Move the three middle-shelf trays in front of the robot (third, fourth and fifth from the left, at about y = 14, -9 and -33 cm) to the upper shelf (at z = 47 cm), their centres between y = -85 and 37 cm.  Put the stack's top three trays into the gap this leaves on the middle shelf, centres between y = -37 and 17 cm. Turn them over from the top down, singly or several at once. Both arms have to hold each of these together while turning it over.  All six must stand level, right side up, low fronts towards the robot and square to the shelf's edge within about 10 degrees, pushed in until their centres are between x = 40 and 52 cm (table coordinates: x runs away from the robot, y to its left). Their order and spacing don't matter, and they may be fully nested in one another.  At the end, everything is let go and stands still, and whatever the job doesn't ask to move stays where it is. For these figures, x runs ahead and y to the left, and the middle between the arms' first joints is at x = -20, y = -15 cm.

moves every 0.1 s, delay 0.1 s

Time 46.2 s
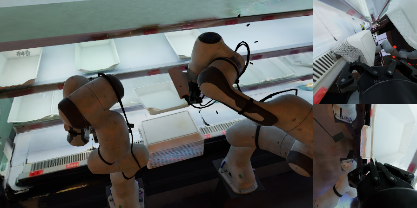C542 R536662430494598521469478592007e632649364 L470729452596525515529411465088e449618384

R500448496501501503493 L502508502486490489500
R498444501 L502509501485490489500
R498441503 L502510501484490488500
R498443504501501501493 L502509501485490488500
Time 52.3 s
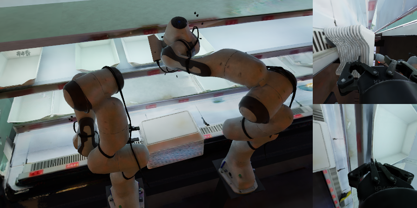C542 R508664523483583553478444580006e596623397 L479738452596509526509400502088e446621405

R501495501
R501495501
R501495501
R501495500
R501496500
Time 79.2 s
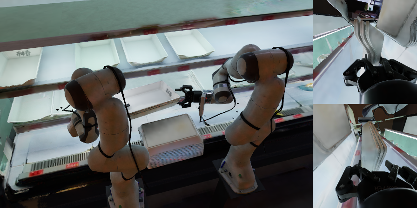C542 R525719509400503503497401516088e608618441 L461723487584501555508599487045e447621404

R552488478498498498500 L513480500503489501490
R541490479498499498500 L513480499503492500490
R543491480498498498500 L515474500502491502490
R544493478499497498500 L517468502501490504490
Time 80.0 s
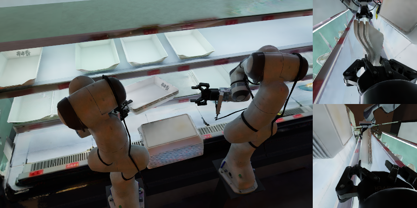C542 R548713507400501501499401513088e616617434 L464718491570508571501599488045e451618379

R549499487501493499500 L516456503501487504490
R540502490501495498500 L513459501502490502490
R541505492501494499500 L514458500502490502490
R543508491501493499500 L514458501502489503490
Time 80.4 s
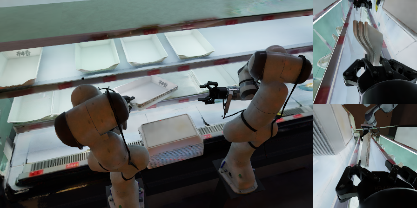C542 R560709506400500498500400510088e618618433 L467714493561513578497599485045e454620363

R549510491501492499500 L515456504503487504490
R541513493500494498500 L513459502503491503490
R543514493500494499500 L514460500504491502490
R544514491501492499500 L514462500504489502490
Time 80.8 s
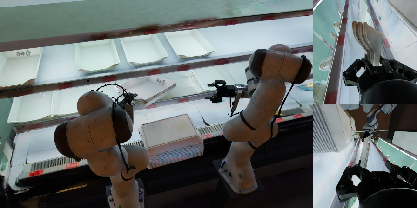C542 R570707506400499494501400507088e619618436 L471710495551518584495598483046e457622353

R550512490502491499500 L517461502504487502490e497520460
R541513492500493499500 L514463501505491504490e494518465
R544513493500493499500 L516465501506491504490
R546513491500493499500 L517466502506489504490
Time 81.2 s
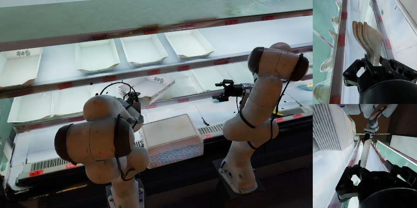C542 R582707507401497489503400503088e621620444 L475708495540520590498598479046e458625348

R552511490501492500500 L520466503506487504490
R542512491500493499500 L516466503506491505490
R529514492499495498500 L520465505505489505490
R516515491498495498500 L522466507505484505490
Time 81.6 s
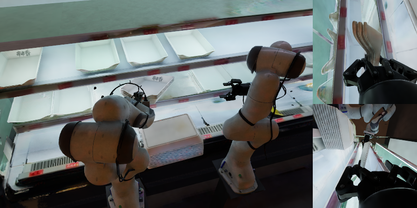C542 R593706507401496485504400499088e622622450 L481708495528520594501598478046e464626346

R509514488497496498500 L528467510505478505490e710648445
R507512487497496498500 L533468513505473505490e714682448
R507512487497496498500 L536472515505467507490e697683460
R507512487498496498500 L536479517505460509490e676676478
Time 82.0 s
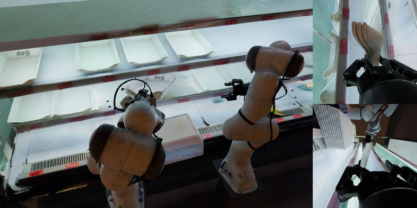C542 R594706508401496484504400499088e622623453 L488704497524522595505597477047e485633342

R507512487498496498500 L525485516506462510490e645661488
R507512487497497497500 L520490518507460510490e620639508
R507512487497497497500 L515490519508461509490e594611522
R507512487497497497500 L507487517509465509490e567578531
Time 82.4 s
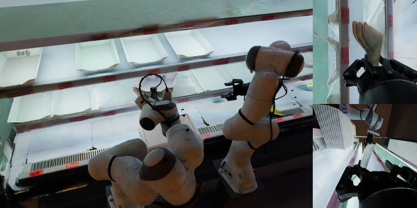C542 R594706508401496484505400499088e622623453 L500704499505526597507596474047e515658337

R507512487497497497500 L497477513509475508460
R507512488497497497500 L493465508508481507460
R507512488497497497500 L491460502507483504460
R506511491498498498500 L492459498507484504490
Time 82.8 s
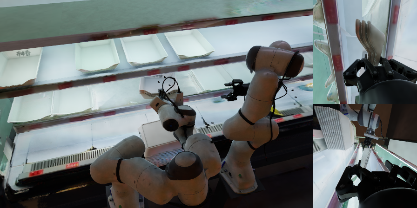C542 R595707507402496483504400500088e622623453 L505709505485524596508597477045e530674345

R506510492498498498500 L494462496506484504490
R506510492498498498500 L496463496506485504490
R506510492498498498500 L496464496506485504490
R506510493 L495464496506485504490e502486516
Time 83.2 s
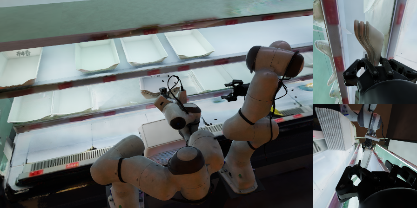C542 R595707506402496483504400500088e622623453 L507708506478523595509597478045e532673350

R506510493 L491464495505487504490e500486512
R505508495 L489464494505489504490
R505507496 L487464493505491505490
R504506496 L486463492505492505490
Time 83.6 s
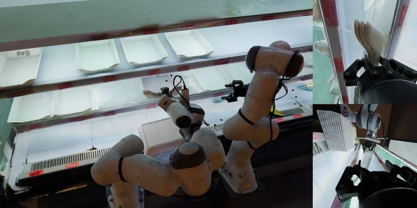C542 R595708505402497482503400501088e622623453 L509709507473524593511597479045e533673353

R504506496 L486463492505492505490
R504506496 L486463492505492505490
R504506496 L486463492506492505490
R504506496 L486463492506492505490
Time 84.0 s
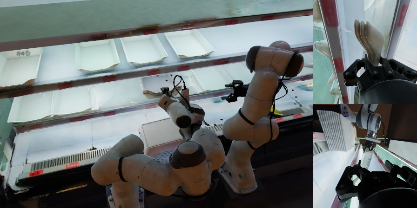C542 R595708505402497482503400501088e622623454 L509709507473524593511597478045e533672353

R504505497 L486463492506492505490
R503503499 L486463492506492505490
R501502500 L486463492506492505490
L487464492505492506490
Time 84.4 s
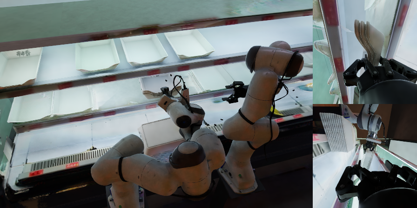C542 R596709505402498481502400502088e623623454 L509708507472524593512597479045e533672353

L488466493505493506490
L489471494504495506490
L492474496504496506490
L493475496504496507490
